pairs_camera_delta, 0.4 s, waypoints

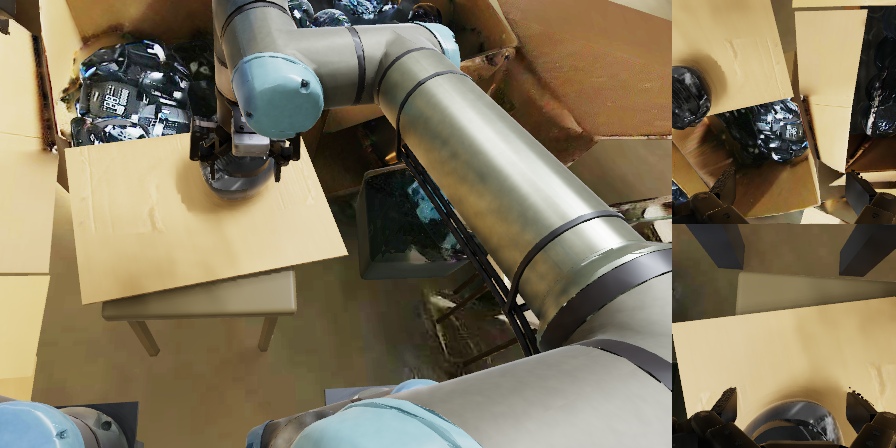R -135 -72 721, -18 56 81, -97 3 -23, 87. L -359 -194 453, -19 -2 98, -98 -3 -19, 87. Camera 1000, 20 -45 -87

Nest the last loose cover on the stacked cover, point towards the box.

done
